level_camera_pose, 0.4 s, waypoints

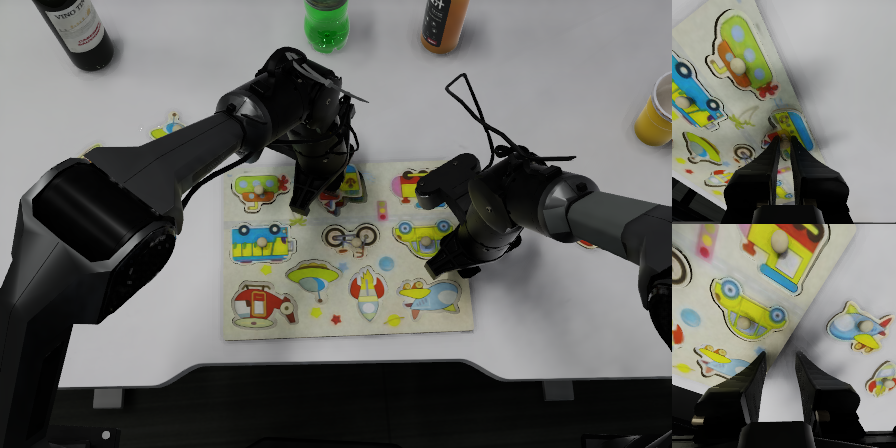R 164 835 246, 0 100 0, 85 0 53, 34. L -7 826 339, 14 99 -5, 39 -1 92, 12. Camera 853, 0 95 32, 100 0 0
R541709312500600500585500553034 L498707335514599495539499592012

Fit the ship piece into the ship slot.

R542712310502600497584500554034 L500706334515599495539499592000
